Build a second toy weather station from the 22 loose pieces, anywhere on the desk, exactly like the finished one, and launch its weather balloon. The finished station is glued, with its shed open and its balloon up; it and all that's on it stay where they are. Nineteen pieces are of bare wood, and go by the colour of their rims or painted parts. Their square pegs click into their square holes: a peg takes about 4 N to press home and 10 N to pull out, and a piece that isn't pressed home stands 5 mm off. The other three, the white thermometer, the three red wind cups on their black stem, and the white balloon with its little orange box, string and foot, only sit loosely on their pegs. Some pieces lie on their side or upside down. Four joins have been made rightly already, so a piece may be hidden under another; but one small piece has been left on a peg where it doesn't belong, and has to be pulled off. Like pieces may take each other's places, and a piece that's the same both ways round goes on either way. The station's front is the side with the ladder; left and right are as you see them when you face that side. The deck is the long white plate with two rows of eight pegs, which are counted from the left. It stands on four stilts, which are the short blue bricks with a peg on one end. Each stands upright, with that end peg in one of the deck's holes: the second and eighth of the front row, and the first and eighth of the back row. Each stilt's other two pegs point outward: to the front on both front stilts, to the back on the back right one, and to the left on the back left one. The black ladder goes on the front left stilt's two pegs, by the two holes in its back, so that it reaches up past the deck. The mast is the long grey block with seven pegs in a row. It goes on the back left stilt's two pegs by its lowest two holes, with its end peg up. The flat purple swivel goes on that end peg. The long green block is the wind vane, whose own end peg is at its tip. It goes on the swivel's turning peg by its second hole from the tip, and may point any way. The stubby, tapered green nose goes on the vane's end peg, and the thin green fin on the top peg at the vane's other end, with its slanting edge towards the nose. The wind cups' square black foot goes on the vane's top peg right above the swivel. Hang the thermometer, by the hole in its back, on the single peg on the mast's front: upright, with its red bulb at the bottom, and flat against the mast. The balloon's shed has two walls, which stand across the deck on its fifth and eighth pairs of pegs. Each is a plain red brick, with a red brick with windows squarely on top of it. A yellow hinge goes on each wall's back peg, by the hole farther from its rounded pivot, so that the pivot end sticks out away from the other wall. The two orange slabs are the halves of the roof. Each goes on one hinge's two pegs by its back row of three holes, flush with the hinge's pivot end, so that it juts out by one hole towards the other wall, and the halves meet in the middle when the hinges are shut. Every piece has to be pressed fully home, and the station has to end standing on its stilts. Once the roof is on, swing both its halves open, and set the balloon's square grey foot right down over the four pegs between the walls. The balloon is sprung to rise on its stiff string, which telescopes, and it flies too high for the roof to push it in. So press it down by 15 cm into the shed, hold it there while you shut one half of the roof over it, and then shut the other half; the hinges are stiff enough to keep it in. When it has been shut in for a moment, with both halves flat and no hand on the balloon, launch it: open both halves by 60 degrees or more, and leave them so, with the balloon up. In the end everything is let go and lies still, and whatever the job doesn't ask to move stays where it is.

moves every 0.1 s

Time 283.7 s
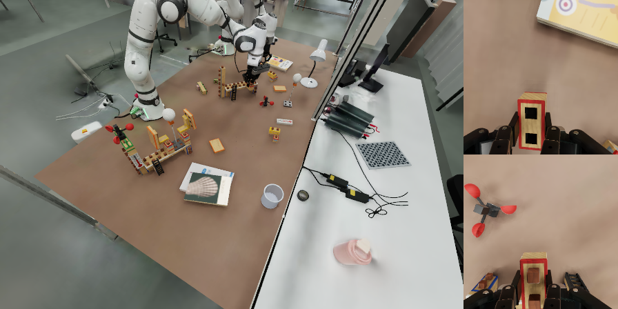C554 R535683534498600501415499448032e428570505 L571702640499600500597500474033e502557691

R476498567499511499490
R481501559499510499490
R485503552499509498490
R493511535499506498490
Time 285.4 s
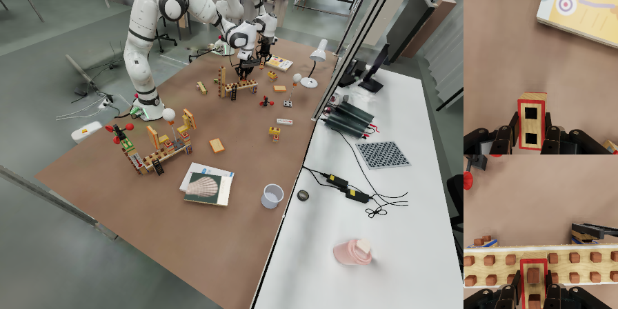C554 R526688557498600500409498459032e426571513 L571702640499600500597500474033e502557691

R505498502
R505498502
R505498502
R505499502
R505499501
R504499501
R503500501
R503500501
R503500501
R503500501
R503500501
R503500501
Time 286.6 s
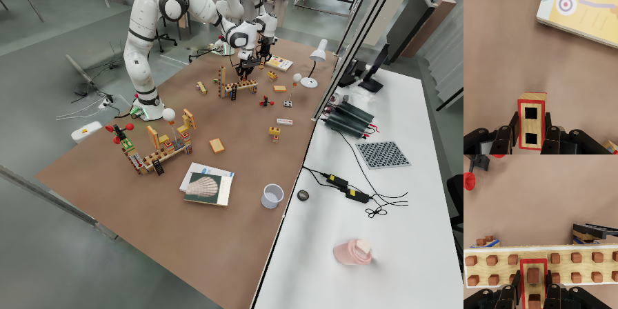C554 R527687557499600500409499459032e426571513 L571702640499600500597500474033e502557691

R502500501
hold
hold
hold
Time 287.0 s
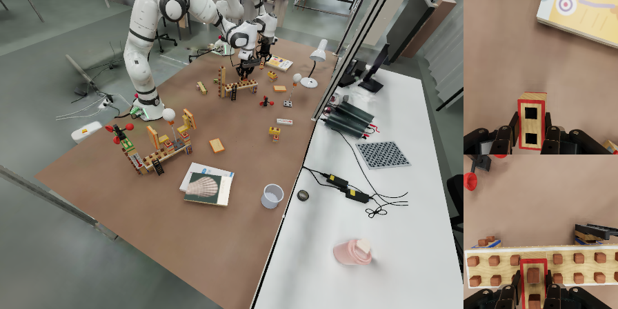C554 R527688557499600500409499459032e426571513 L571702640499600500597500474033e502557691

hold
hold
R499502500
R499505500
R499506500
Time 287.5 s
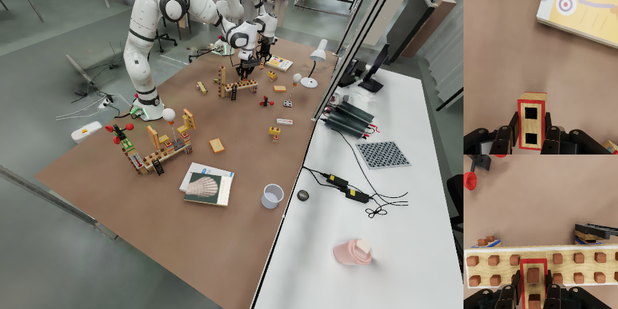C554 R527688557499600500409499459032e427571514 L571702640499600500597500474033e502557691

R499506500
R500505500
R501503500
R501502500
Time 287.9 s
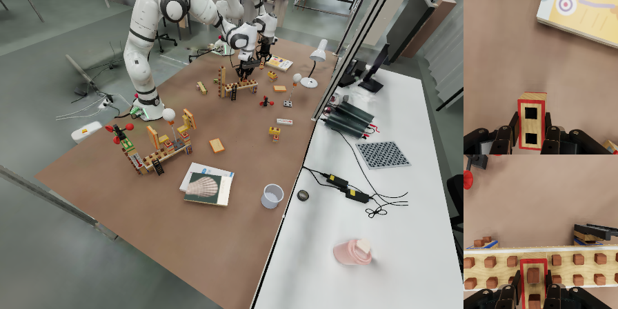C554 R527689557498600499409498459032e427572514 L571702640499600500597500474033e502557691

R501502500
R501502501
R501502501
R501502501
R501502501
R502502501
R502502501
R501502501
R501502500
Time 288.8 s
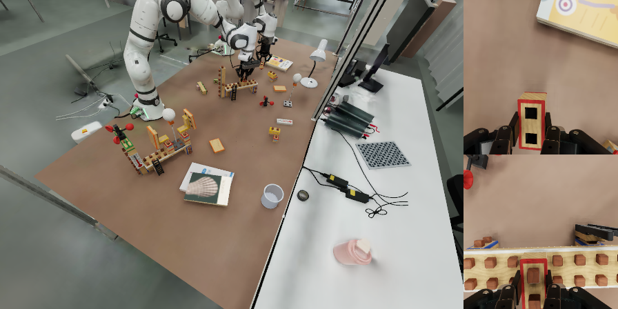C554 R527690557499600499409498459032e427572514 L572702640499600500597500474033e502557691

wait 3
R500500499
hold
hold
R499500499
hold
R498500499
R498500500
R498500500
R498500501
R498501501
R498501501
R499501501
R499501500
R499502500
R499502500
R499502500
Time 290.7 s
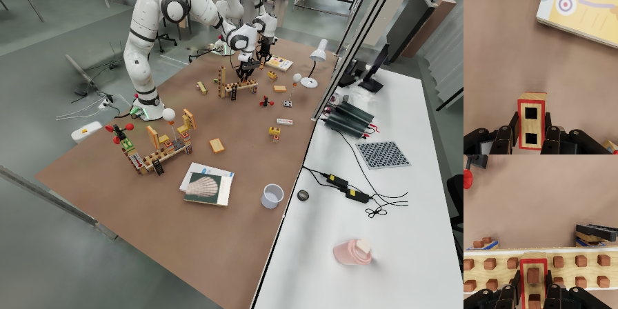C554 R527691557499600499409499459032e428573514 L572702640499600500597500474033e502557691

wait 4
R499503500
R500505500
R499510499
R499515499
R498518499
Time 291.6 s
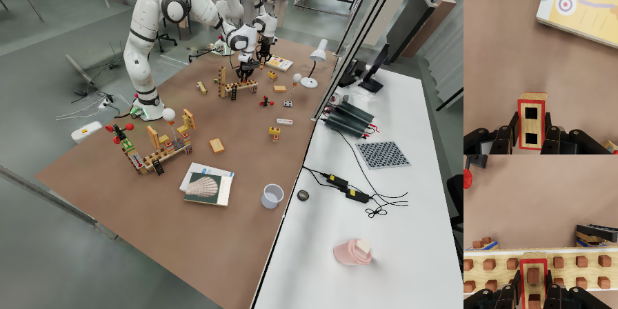C554 R527692557499600500409499459032e428573514 L572702640499600500597500474033e502557691

R498521499
R498520499
R498519499
R498517499
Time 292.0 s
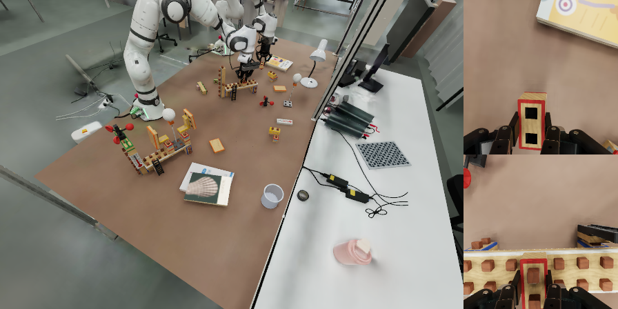C554 R527693557500600500409499459032e428573514 L571702640499600500597500474033e502557691

R498516499
R499511499
R500505500
R500502500
R500499500
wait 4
L499497488496501503490
L497493477491501505490
R500500500500500500514 L498493477491501505490
R500500500500500500513 L499494482492501505490
R500500500500500500513 L500496490495501504490
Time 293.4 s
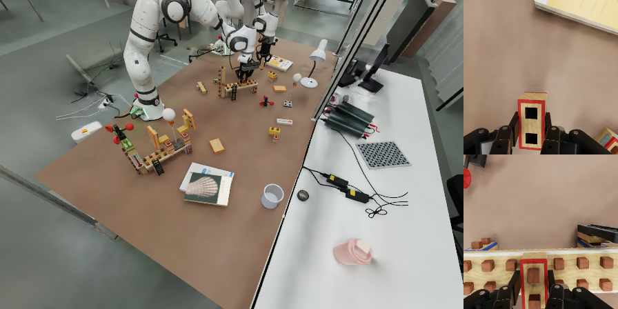C554 R527693557500600500409499459041e428573514 L571701636497600494596501474032e503557692

R500500500500500500508 L500498493496501503490
L499499494497501503490
L498499494498501503490
L498499494498501502490
L499499494498501502490
L499499495498501502490
L499500495498501502490
L499500495498501503490
R500490500 L496493475490502507490
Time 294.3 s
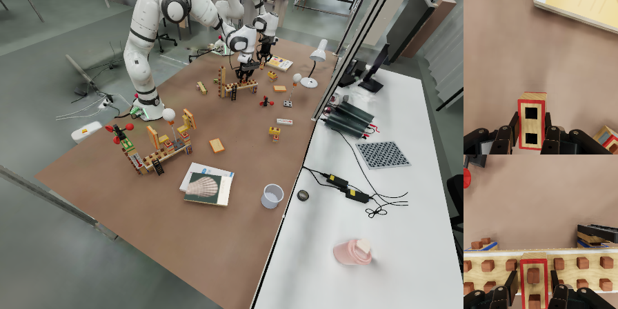C554 R527693557500600500409500459045e428573514 L571701635497600493596501473032e504557692

R500481500 L494487456482504511490
R499472500 L493481438474506515490
R497464499 L494476428470507518490
R496457498501500499500 L495473424467507518490
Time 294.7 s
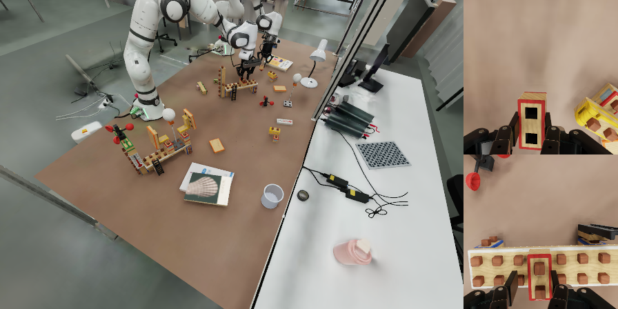C554 R529686558500600500409500459045e427572513 L568695619482593469595507468032e508557691

R495452498501500498500 L496474422467507517490
R493454497501500497500 L497478422467507515490
R492459497501500497500 L497485421468506514490
R492461498506498496540 L497490420469506513490
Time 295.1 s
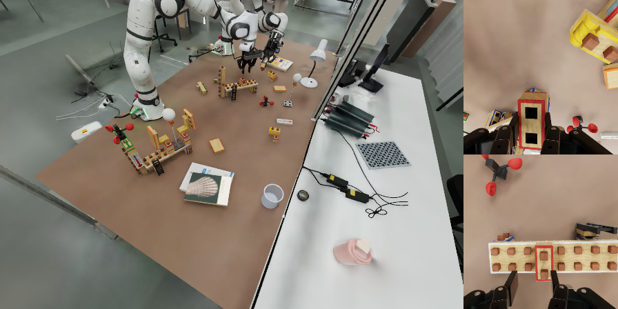C554 R530673558504600502409504459046e422567511 L565683597466572440591510460032e513560688

R491461498510495495540 L498494420469506513490e531537453
R489451498516491492539 L499495419469505513490e534542452
R489440498522488490527 L500495419467504513490
R490431495526485486515 L501494420467503513490
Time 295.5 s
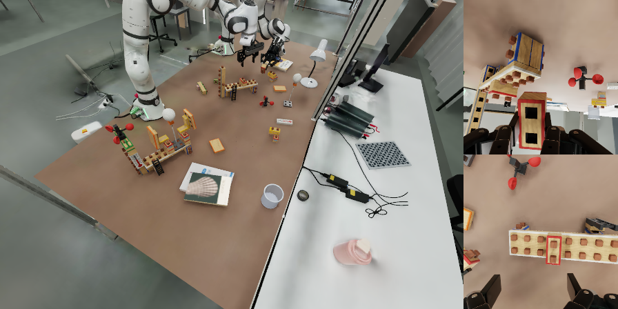C554 R531659559510598518413517454084e416562506 L563675575454544423588508453032e520568679

R492427492527484484500 L500495422467502512490
R500438483527485481500 L500498428470502511490
R509450476527486480500 L501500434473501510490
R523468466526487478500 L502503446477500509490
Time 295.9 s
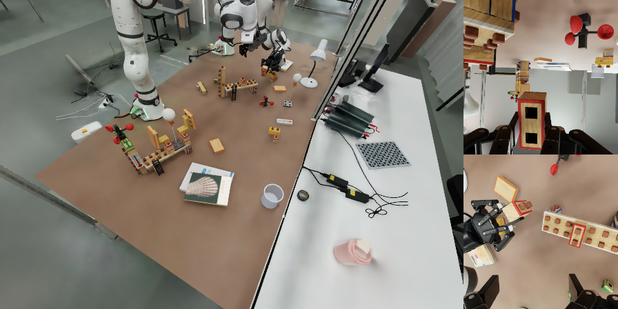C554 R534639555521585548427546450086e407556498 L561670555449515415586503449032e527579670

R535481459526487477500 L504504454480500508490
R544494455525489476500 L505507470486499505490
R549502454525489475500 L507510481491499503490
R548516462524490475500 L507511489494498502490e514519494
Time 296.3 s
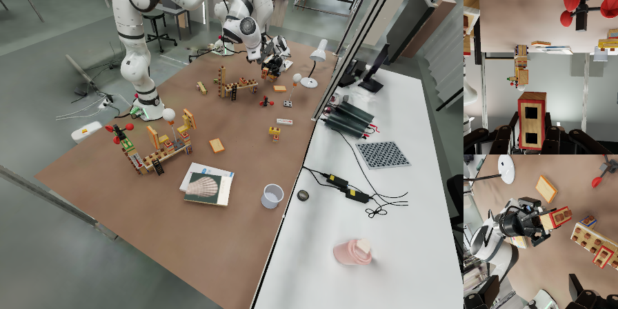C554 R545636541532563571447574459086e412558492 L561668547448504415585500448032e531586665

R547526469524491474500 L507510493495498502490
R538542480524493473500 L506510494495498502490
R530554489525494472500 L505512495496498502490
R521562496524496472500 L503513495497498502490
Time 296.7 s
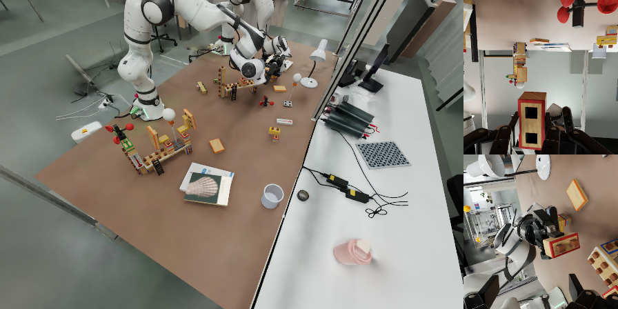C554 R554649534537533587472593476086e427568485 L562667547448502415585500448032e532586666

R515565499523498473500 L502514495497499502490
R514557503520500476500 L502514495497499502490
R515549505517501478500 L502514495497499502490
R519529513512502484500 L503514496497498502490
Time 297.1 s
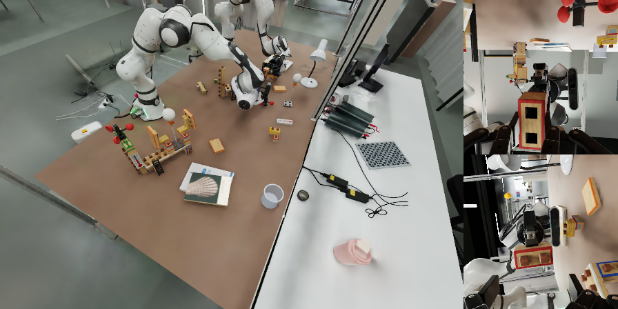C554 R554668535538506592493600496086e441583479 L561668547448502415585500448032e532586666

R522513519507503489500 L503514496497498502490
R520500516503503494500 L503513496497498502490
R514493510501503496500 L504510495497498501490
R510494503500503497500 L504508495497499501490
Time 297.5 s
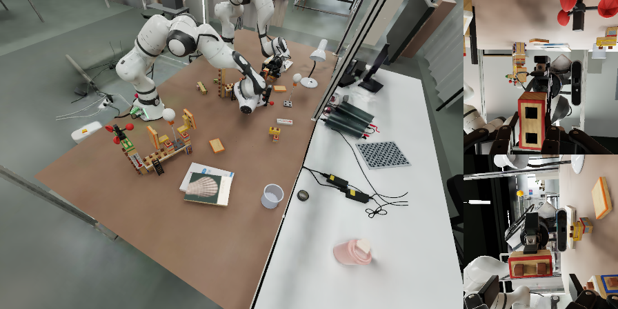C554 R558670540537499593499600501086e446590478 L562669547449502414586500448032e533587666

R507498499499504498500 L503507496
R506501499499504499500 L503506496
R505502499499504499500 L502505497
R505502499499504499500 L502505497
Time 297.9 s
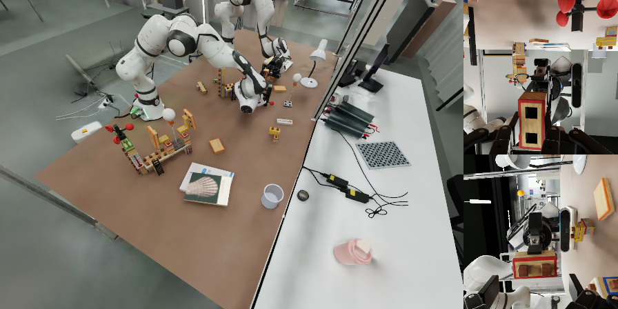C554 R558669540537499593499600501086e446590478 L562670546448501414586500448032e533588665

R505502499499504499500 L502505498
R505502499499504499500 L502505498
R505502499499504499500 L502505498
R503502499499503499500 L502505498
R501503500 L501505498
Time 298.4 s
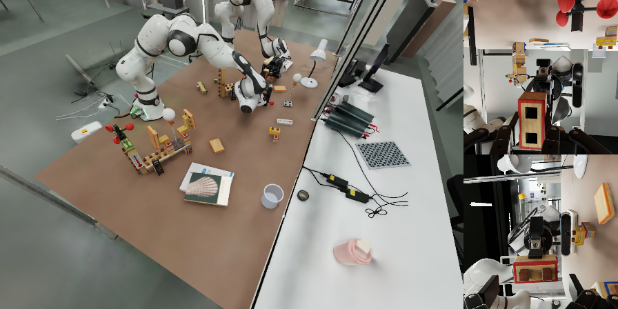C554 R560669539540498592500600502086e446590478 L562670546448501414586500448032e533589665

R499502500 L501505498
R499502499 L501503498
R498502499 L501501498
R498502499 L501500498
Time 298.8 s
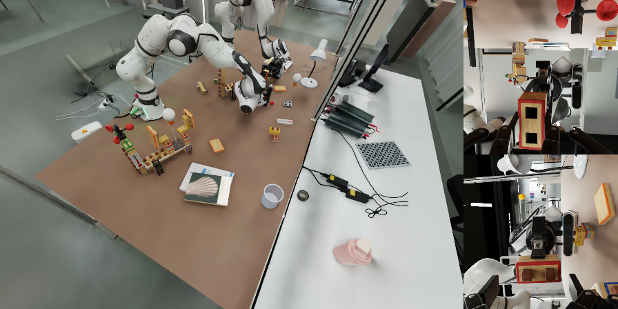C554 R560669539540499592500600502086e446590478 L562671546448500414586500448032e534590665

R498502499
R498502499
R498502499
R498502500
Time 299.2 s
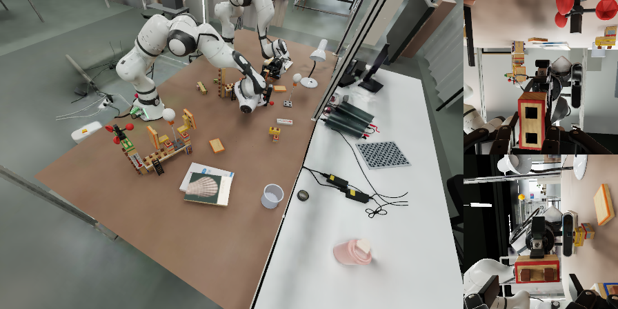C554 R560670539540499592500600501086e446590478 L562671546449500414586500449032e534590664

R498501500
hold
hold
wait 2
R502499506501501499500
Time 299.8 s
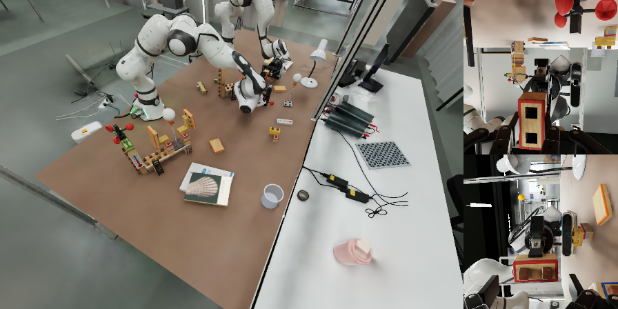C554 R560670539540499591500600501086e446590479 L562671546449499414586500449032e534590664

R504500512
R506501518
R507501519
R507501516
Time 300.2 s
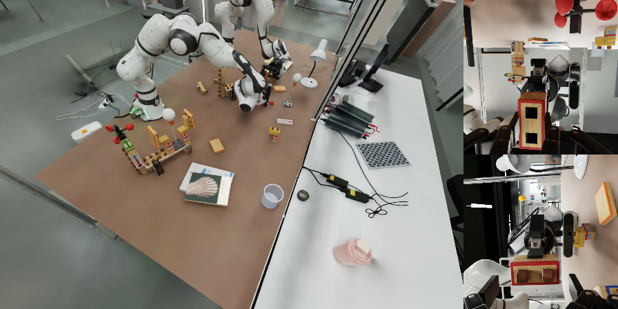C554 R560670544541499591501600501086e446590480 L562671546449499414586500449032e534590664

R509500513
R510499509
R511499508
R511500507
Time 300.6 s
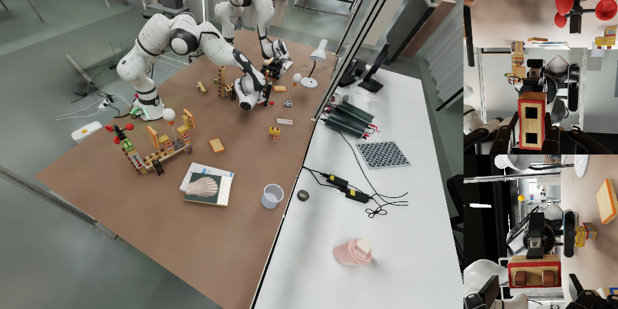C554 R561670546541499591501600501086e446590482 L562671546449499414586500449032e534590664

R511500508
R510501507
R510501506
R509502504
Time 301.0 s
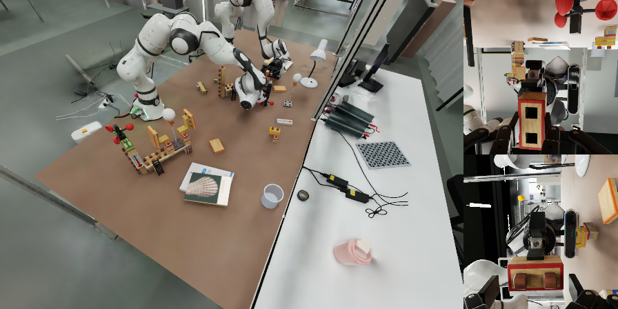C554 R561670548541499591501600500086e446590482 L562671546449499414586500449032e534590664

R509502502
R509502501
R509502500
R509502501503500500460
R508502501503500500460
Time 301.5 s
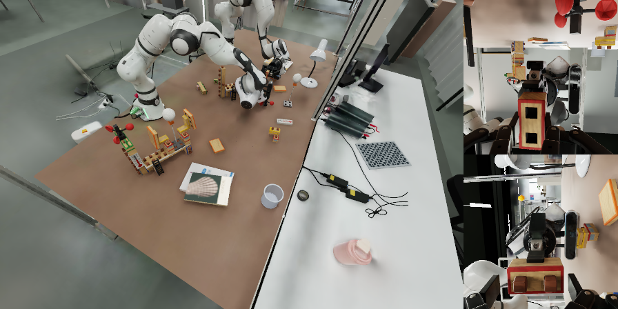C554 R562670548541499591501600501077e447590482 L562671546449499414586500449032e534590664

R506502501502500500460
R504501500502500500460
R503500500502500500460
R503500499502500500460
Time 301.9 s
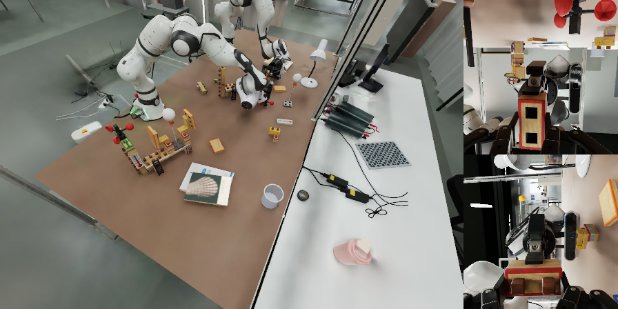C554 R563670549541498591501600501064e447591482 L563671546449499414586500449032e534590664

R503500499502500500460
R503500499
R503500499
R503500499
R503500499
R502500499
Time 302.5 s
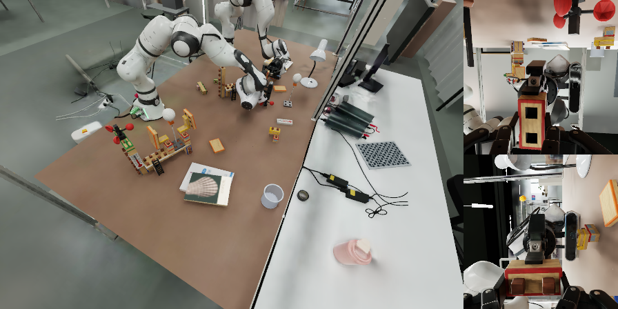C554 R563670549541498591502600502064e448592482 L563671546449499414586500449032e534590664

R502499499 L498499500
L497499499
L497499499
L497499499
L497499499
L497499499
L497499499
L496499499
L498500500
L500501500
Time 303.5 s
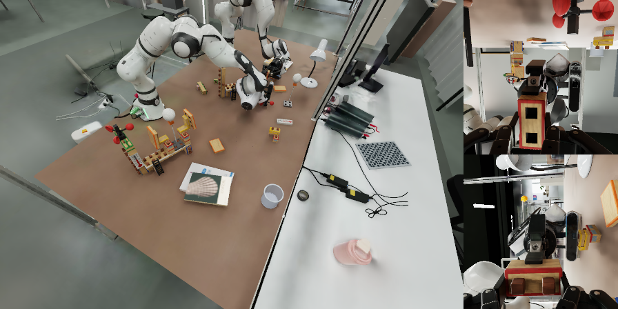C554 R564670549541497591502600503064e448593482 L563671546449499414586500449032e534590665

L500501500500500500515
L500501500500500500515
L500501500500500500515
L501502501501500500509
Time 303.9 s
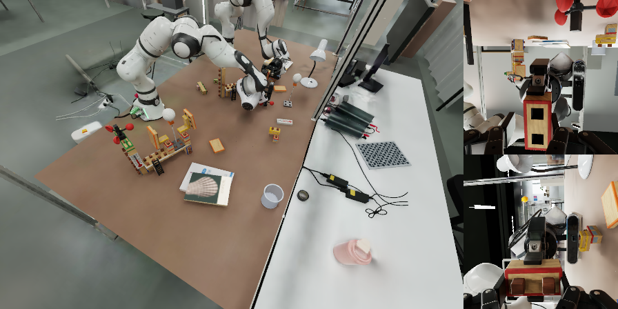C554 R564669548542496591501600504064e448593481 L562670545449498414586500449047e534590664

R497502502 L504504502
R497502502 L504504502
R497502502 L504504502
R497502502 L504504502
R497502502 L504504502
R497502502 L504504502
R497502502 L504504502
R497502502 L509504510
R497501502 L512504518
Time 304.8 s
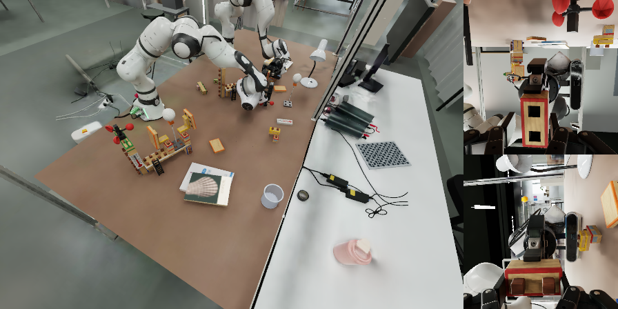C554 R564670548541496591501600504064e448593481 L564671546450499414586499450047e534590665

R497501502 L515504528502500499500
R498500501 L515503535503501499500
R498500500 L514501548508501497500
R498500500 L513498557513501494500
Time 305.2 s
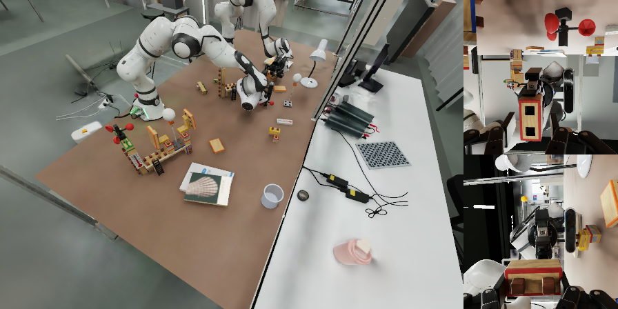C554 R564670549541496591501600504064e448593482 L570675555449506414586499449047e535588667

R498500500 L510495566520501490500
R498500500 L508493571526500487500
L505492572529499486500
L501492572530499485500e467441547
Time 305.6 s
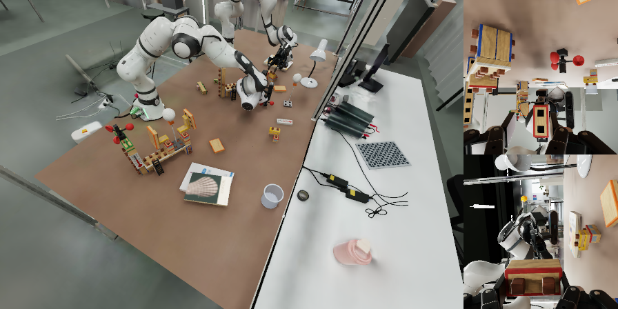C554 R564670549541497591501600503064e448593482 L577676574451536420585499448047e531576675

L499495572529499485500e468448548
L499498573529499485500
L500499572528499486500
L500501570527500487500
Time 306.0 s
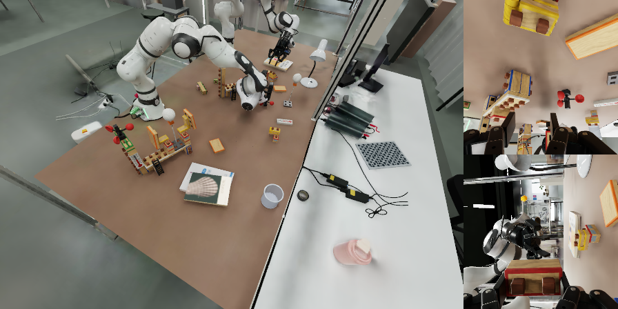C554 R564670549541497591501600503064e448593482 L581676595461567437585501448047e523564686

L499500562524500488500
L498500555522500489500
L496500545518500491500
L495500537514500493500
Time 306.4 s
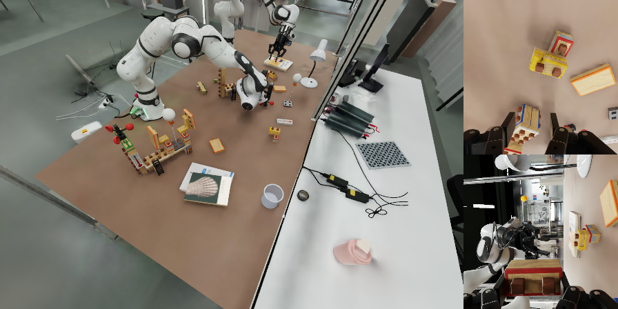C554 R564670549541497591501600503064e448593482 L584677610470584455585503448047e518559693

L493499525508500496500
L491498516504500499500
L491498510
L491498507
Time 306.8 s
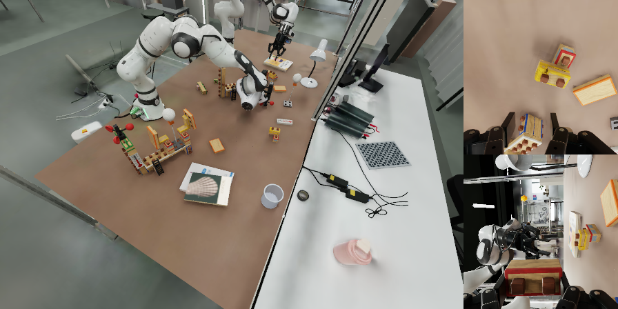C554 R564670549541497591501600503064e448593482 L584678614472587459585503448047e517558695

L491497506
L491497506
L492497506
L492497506
L492497506
L492497505
L492497505
L492496505
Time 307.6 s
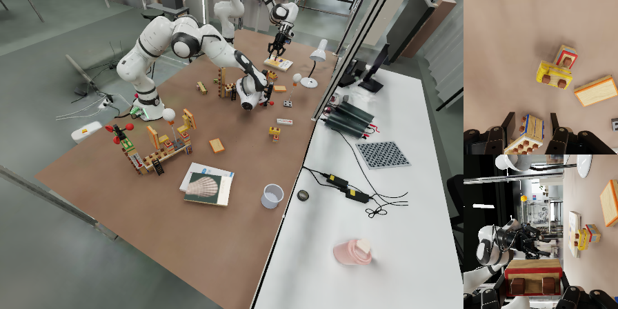C554 R564670549541497591501600503064e448593482 L584678614472587460585503448047e517558695

L493496504
L494496504
L494496504
L494497504
L494497504
L494497503
L494496503
L494496503
L494496503
L495497503
L495497503
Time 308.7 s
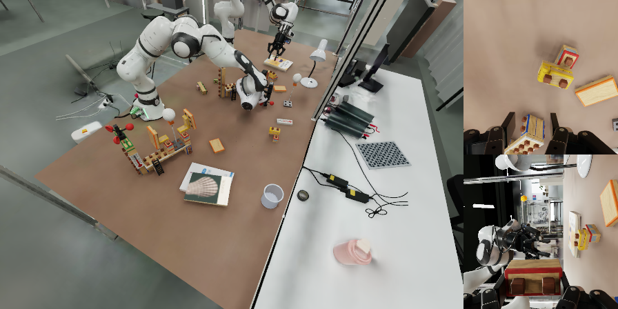C554 R564670549541497591501600503064e448593482 L583678615472587460585503448047e516557696

L495497503
L496497503
L496498503
L496498502
L496498502
L497498502
L497498502
L497498502
L497498502
L497498502
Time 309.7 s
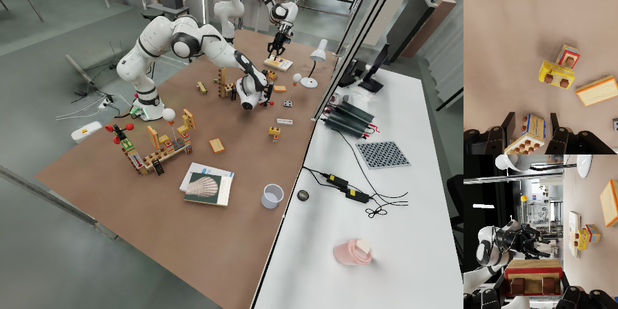C554 R564670549541497591501600503064e448593482 L583678615472587460585504448047e516557697

L497498502
L497498502
L498499501
hold
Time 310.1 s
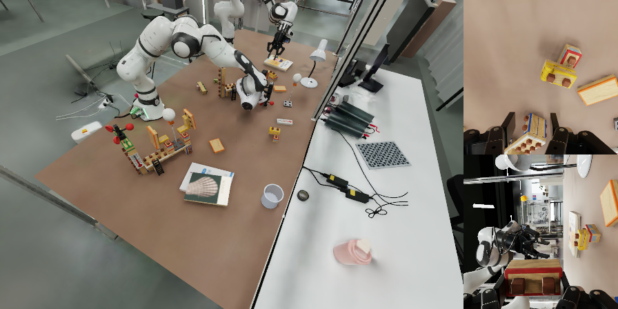C554 R564670549541497591501600503064e448592482 L582677615472587460585504448047e516557698

hold
hold
hold
R500488500494500500490
R500476500488500500490
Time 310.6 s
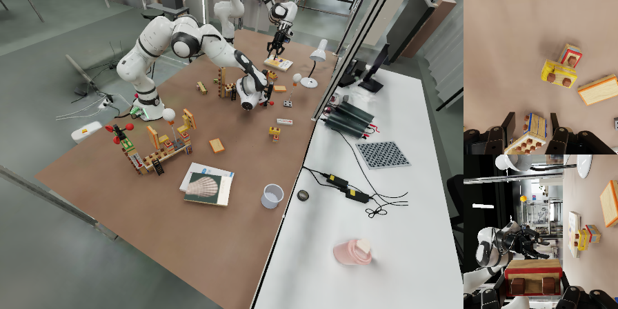C554 R564669548541498591502600501064e447591482 L582677616472587460585504448047e516556698

R500457500478499500490
R497441500471498500490
R492430501466497500490
R488426502463496500490
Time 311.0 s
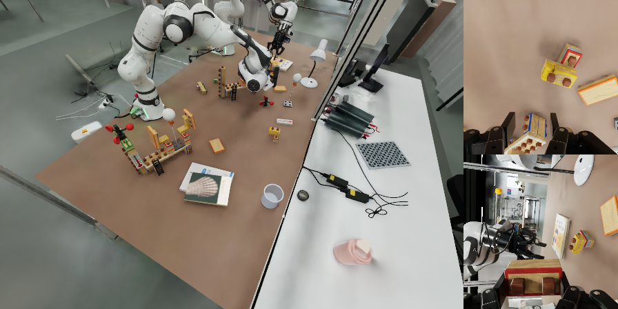C554 R566653549538523589504596473064e438579488 L582677616472587460585504448047e516556698

R481437509462495500490
R476451516463494500490
R469475529463493501490
R464493538464492502490
